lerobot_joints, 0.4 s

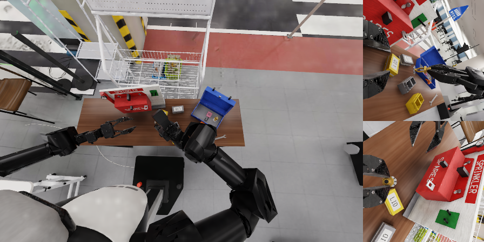R joints -18 -61 23 -135 -86 62 -16, 393 -119 219, 44 52 -73, 71 -70 -8, 15. L joints -42 66 -86 -110 24 -18 -5, 397 38 188, 38 -89 -25, -87 -26 -42, 43. Camera 240 -253 854, 26 0 -97, 2 -100 0
{"right_j1.pos": -17.8, "right_j2.pos": -61.1, "right_j3.pos": 22.5, "right_j4.pos": -135.4, "right_j5.pos": -86.4, "right_j6.pos": 62.4, "right_j7.pos": -16.1, "right_grip.pos": 15, "left_j1.pos": -42.5, "left_j2.pos": 66.2, "left_j3.pos": -86.5, "left_j4.pos": -109.6, "left_j5.pos": 24.3, "left_j6.pos": -18.3, "left_j7.pos": -4.8, "left_grip.pos": 43}

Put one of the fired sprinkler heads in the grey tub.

{"right_j1.pos": -18.2, "right_j2.pos": -69.2, "right_j3.pos": 25.6, "right_j4.pos": -132.4, "right_j5.pos": -65.4, "right_j6.pos": 57.3, "right_j7.pos": 12.2, "right_grip.pos": 0, "left_j1.pos": -40.8, "left_j2.pos": 68.1, "left_j3.pos": -86.7, "left_j4.pos": -98.5, "left_j5.pos": 25.3, "left_j6.pos": -30.2, "left_j7.pos": -9.3, "left_grip.pos": 44}
